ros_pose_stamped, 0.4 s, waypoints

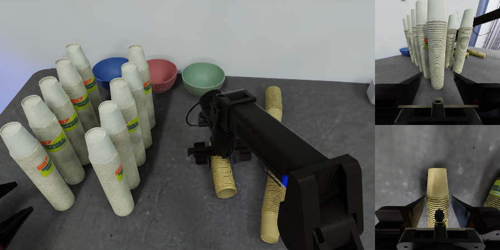R 488 -97 21, 16 -2 -99, 17 -98 4, 63. L 298 328 102, 77 -63 -11, -63 -77 0, 76. Camera 72 -47 607, 68 7 -73, 10 -100 0
right_pose: {position: {x: 0.4876, y: -0.0966, z: 0.0210}, orientation: {x: 0.993, y: 0.086, z: 0.080, w: 0.015}}
right_gripper: {position: 0.0633}
left_pose: {position: {x: 0.2985, y: 0.3284, z: 0.1019}, orientation: {x: 0.703, y: -0.249, z: 0.627, w: 0.225}}
left_gripper: {position: 0.0758}

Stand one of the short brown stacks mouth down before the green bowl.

right_pose: {position: {x: 0.4839, y: -0.0966, z: 0.0190}, orientation: {x: 0.994, y: 0.086, z: 0.071, w: 0.014}}
right_gripper: {position: 0.0396}
left_pose: {position: {x: 0.2987, y: 0.3286, z: 0.1021}, orientation: {x: 0.703, y: -0.249, z: 0.626, w: 0.226}}
left_gripper: {position: 0.0760}
